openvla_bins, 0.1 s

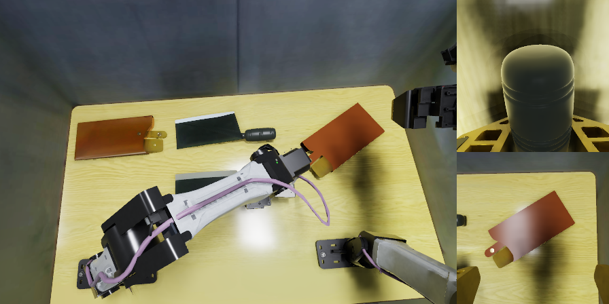R 353 -81 439, -3 -19 98, 100 -8 1, 88. L 68 111 680, -4 30 95, 8 95 -30, 32. Camera 697, 0 -28 -96

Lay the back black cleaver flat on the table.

128 128 128 128 128 128 240 128 128 128 128 129 128 184
